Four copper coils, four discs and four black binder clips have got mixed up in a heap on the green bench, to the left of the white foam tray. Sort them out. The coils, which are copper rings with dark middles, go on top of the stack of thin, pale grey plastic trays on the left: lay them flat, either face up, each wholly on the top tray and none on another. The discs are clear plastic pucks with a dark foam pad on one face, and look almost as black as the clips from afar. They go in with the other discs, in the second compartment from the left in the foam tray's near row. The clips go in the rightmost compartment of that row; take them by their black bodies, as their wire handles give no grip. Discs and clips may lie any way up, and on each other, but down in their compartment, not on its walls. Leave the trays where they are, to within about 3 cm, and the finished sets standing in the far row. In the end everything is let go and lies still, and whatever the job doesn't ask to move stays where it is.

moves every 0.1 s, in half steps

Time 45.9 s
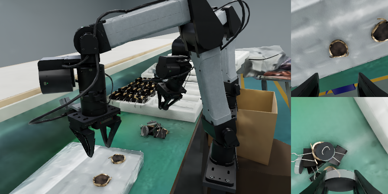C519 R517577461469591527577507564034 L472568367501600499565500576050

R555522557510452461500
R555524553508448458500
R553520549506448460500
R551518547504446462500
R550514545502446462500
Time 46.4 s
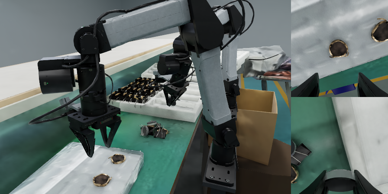C519 R526578475482595527557488581034 L472568367501600499565500576050

R550514545500444462500
R550514543498444462500
R550514543498444462500
R550514541496444464500
R550516541494442464500
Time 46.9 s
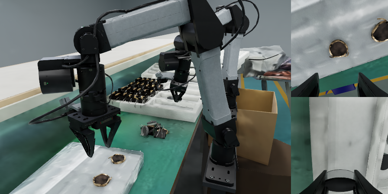C519 R534578487493596526528477593034 L472568367501600499565500576050

R550514541492442463500
R548514541490442463500
R546514539488442465500
R546514539488442465500
R546514539486442465500
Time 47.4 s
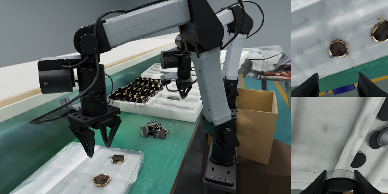C519 R542579499505597525495475597034 L472569367501600499565500576050

R546514539484442465500
R546512541484442465500
R546512543484440467500
R544514543482440467500
R544518541482440467500
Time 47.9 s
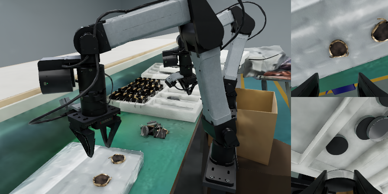C519 R551579511516596523464484592034 L472569367501600499565500576050

R538536536480440467500
R534552534480440467500
R527568524481454473500
R523578511485466479500
R522570499489478483500
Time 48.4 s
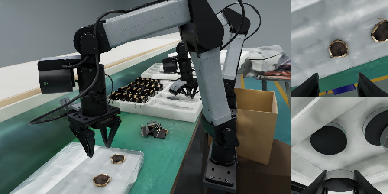C519 R555588519522595521441496580034 L472569367501600499565500576050

R518558493491486485500
R514540493493492490500
R512528493493496490500
R499510490492496498514
R483498489494494504509
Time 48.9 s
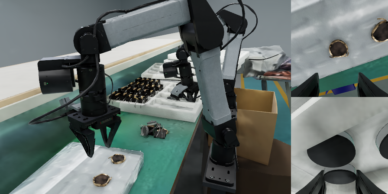C519 R556592519524595521438498578042 L472569367501600499565500576050

R483464489494494504500
R483432489494496504500
R480400491494496506500
R478386491494496506500
R478426491494496506500
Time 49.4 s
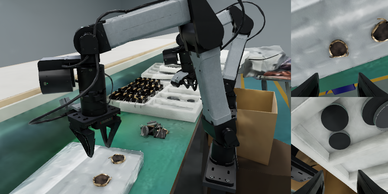C519 R556575519523595521437498578043 L472569367501600499565500576050

R478470491496496508500
R491500487494498500500
R495502488492498498500
R493504488492496500500
R491504487494496500500
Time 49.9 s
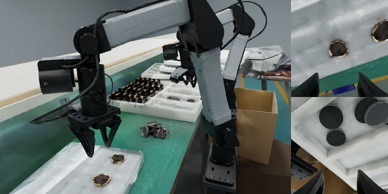C519 R555572519521595522437496578043 L472569367501600499565500576050

R493504490494498500500
R492502492
R494504492
R498504494
R500502496
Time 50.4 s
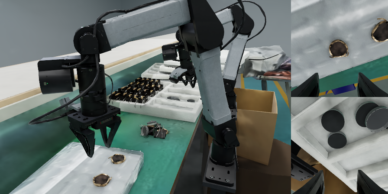C519 R554573518521596520437498577043 L472569367501600499565500576050

hold
hold
hold
R479498479496506502500
R458494458490512505500
R443492441486518507500
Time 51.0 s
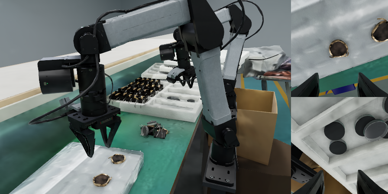C519 R549572514520596517436500577043 L472569367501600499565500576050

R459492452488520505500
R459492448488524505508
R453490443486526505508
R444490435484528507500
R459494450488524503500
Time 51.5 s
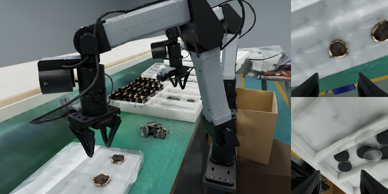C519 R539570504517598508443503582050 L472569367501600499565500576050

R459494448486524503505
R453492443486526503505
R446490435484528503500
R461492448486524501500
R461492448486524499505
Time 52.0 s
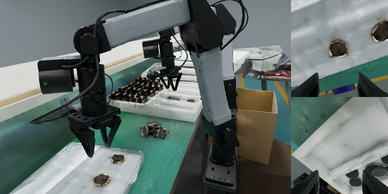C519 R528568492514599496454510588056 L472569367501600499565500576050

R453490445484524499505
R444490435482526501500
R459494450486524499500
R459492448486524499505
R451490443484524499505
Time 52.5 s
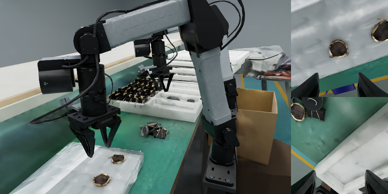C519 R517566481511598486463517591063 L472569367501600499565500576050

R446490435482526499500
R461494448484522495500
R467504452486522495500
R471510454486520495500
R472514454488518495500
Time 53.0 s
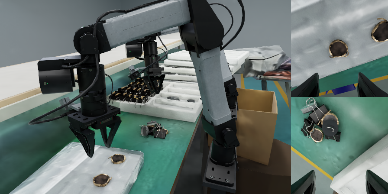C519 R508567471510597476473526593064 L472569367501600499565500576050

R472514458488516497500
R476510467490516497500
R479508475492514498500
R485510483494510500500
R491516489496508500500
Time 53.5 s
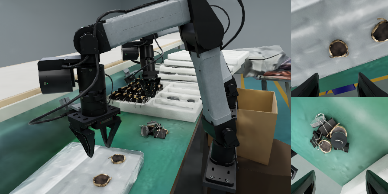C519 R504568466508595471478530593064 L472569367501600499565500576050

R496520494498506498500
R504526498498504496500
R508532498498504494500
R512530501500504492500
R510522501500504494500
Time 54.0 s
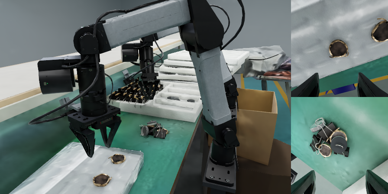C519 R503570465507595470479531593064 L472569367501600499565500576050

R508518500500504494500
R508516500500502494500
R508514500500502494500
R508516500500502494500
R508514500500502494500
R506510500
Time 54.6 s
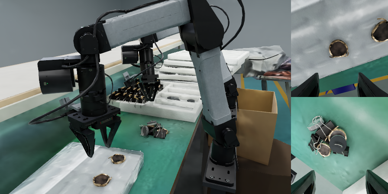C519 R504572465509595470480531593064 L472569367501600499565500576050

R502504500
hold
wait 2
R501526486500500502495
R502552470500500502495
R508568460500500498493
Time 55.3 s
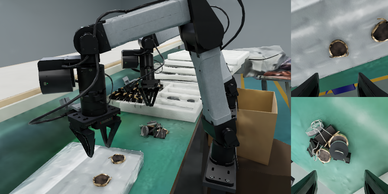C519 R503578462507595470479531593058 L472569367501600499565500576050

R512570467500500496495
R511570475
R511556485
R509542488
R505530490
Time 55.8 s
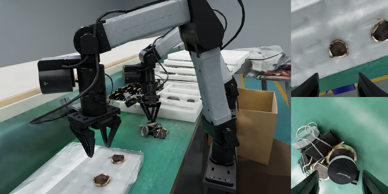C519 R505591457508595470479531593055 L472569367501600499565500576050

R502524492
R504518494
R504514496
R502506500
R502504504502502498500
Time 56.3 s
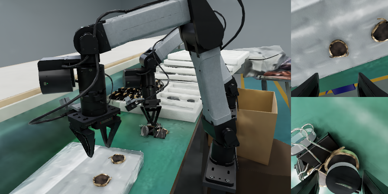C519 R506594456508595470480531593055 L472569367501600499565500576050

R502502504
R502502504
R502502504502500498495
R502502504502500498495
R502500504502500500492
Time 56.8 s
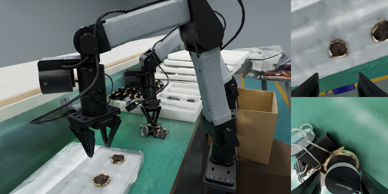C519 R506594456509595470481531593049 L472569367501600499565500576050

R500498502500500500492
R500498502500500500492
R500498502500500500492
R500498502500500500492
R498498502500500502492
